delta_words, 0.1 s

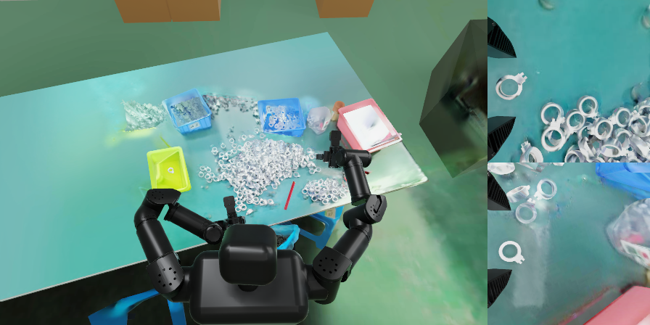R 416 1254 735, 4 87 49, 100 0 -9, 65. L -76 1287 401, -7 92 39, 98 -1 20, 66. Camera 1307, -2 87 49, 100 2 0

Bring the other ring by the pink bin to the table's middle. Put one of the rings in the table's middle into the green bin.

R right 11 down 10 away 7 cw 2 open 1 L up 2 away 1 tipaway 0 open 1
